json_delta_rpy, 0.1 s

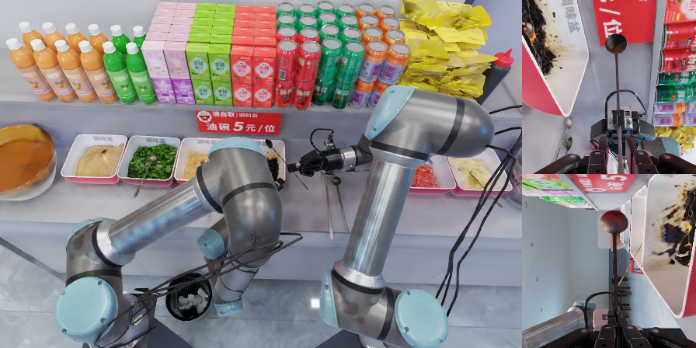R 487 -110 168, -27 96 0, 0 0 -100, 5. L 419 -69 170, 75 -65 -13, 6 -12 99, 23. Camera -132 1 1052, 56 -1 -83, 2 -100 3

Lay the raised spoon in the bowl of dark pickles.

{"right": {"rotation": {"roll": -0.1, "pitch": 0.2, "yaw": 0.0}, "grip": 0.00}, "left": {"position": {"x": -0.3, "y": -2.4, "z": 0.2}, "rotation": {"roll": -0.7, "pitch": -0.4, "yaw": 0.2}}}
